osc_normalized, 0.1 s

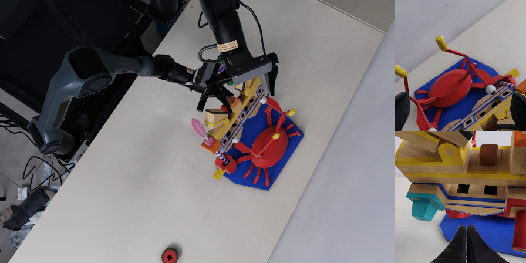R 372 110 118, 95 22 -22, 21 -98 -6, 0. L 437 53 332, 66 -33 -68, -58 -79 -18, 98. Camera 453 -195 964, -12 18 -98, 84 55 0

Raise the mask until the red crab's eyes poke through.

[0.020, 0.003, -0.016, -0.004, -0.013, -0.005, 1.00, 0.017, 0.006, -0.006, -0.018, 0.005, 0.051, -1.00]
